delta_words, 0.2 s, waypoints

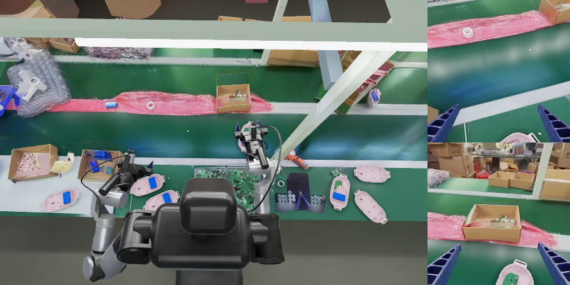R 188 1114 536, -13 24 96, 99 -2 14, 103. L -351 1128 337, 22 59 78, 96 -1 -27, 103. Camera 1334, 1 93 36, 100 -1 0

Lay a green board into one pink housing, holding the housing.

R left 3 down 5 near 7 tipnear 3 cw 1 tipleft 4 close 6 L left 1 down 4 near 2 tipnear 1 cw 2 tipleft 1 close 5
